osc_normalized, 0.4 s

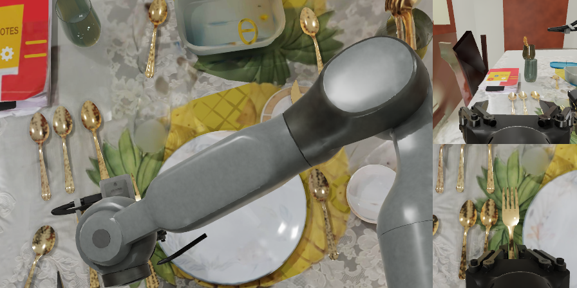R 336 54 40, 14 -1 -99, -3 -100 0, 15. L 300 219 158, 95 -14 -27, -15 -99 -1, 89. Camera 155 -22 1174, 25 -8 -97, -29 -96 0

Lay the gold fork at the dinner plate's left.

[-0.007, -0.002, -0.075, 0.002, 0.003, -0.016, 1.00, 0.000, 0.000, 0.000, 0.000, 0.000, 0.000, -1.00]
